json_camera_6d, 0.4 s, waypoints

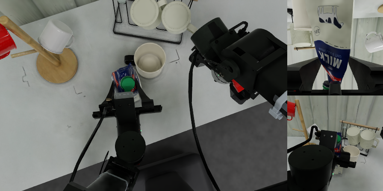R 189 -53 600, 18 -1 98, -72 -68 12, 84. L -48 -29 623, -10 -93 34, -99 10 -2, 58. Camera 761, 0 -16 -99
{"right": {"position": [0.189, -0.053, 0.600], "rotation": [-0.664, 0.735, 0.134, -0.725, -0.678, 0.124], "gripper": 0.084}, "left": {"position": [-0.048, -0.029, 0.623], "rotation": [0.018, 0.341, 0.940, -0.995, 0.101, -0.018], "gripper": 0.058}}

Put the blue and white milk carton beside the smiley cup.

{"right": {"position": [0.189, -0.053, 0.600], "rotation": [-0.664, 0.735, 0.135, -0.725, -0.677, 0.125], "gripper": 0.084}, "left": {"position": [-0.054, -0.034, 0.612], "rotation": [0.018, 0.338, 0.941, -0.994, 0.103, -0.018], "gripper": 0.052}}
